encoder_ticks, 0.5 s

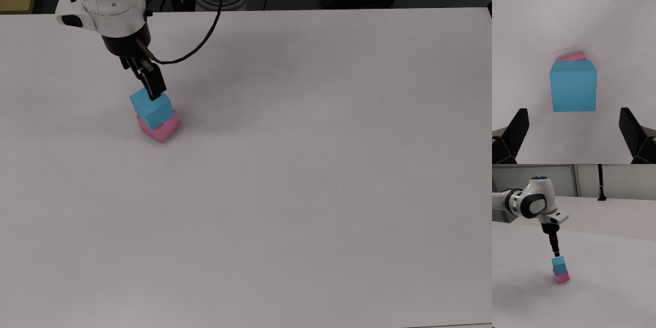R joints 4 7 -15 -106 2 113 38, 587 -100 179, -1 -1 -100, -76 -65 1, 88. Camera 1064 105 837, -43 0 -90, -4 100 1
2097,2130,1881,846,2067,3334,2485,88

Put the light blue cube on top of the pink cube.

done
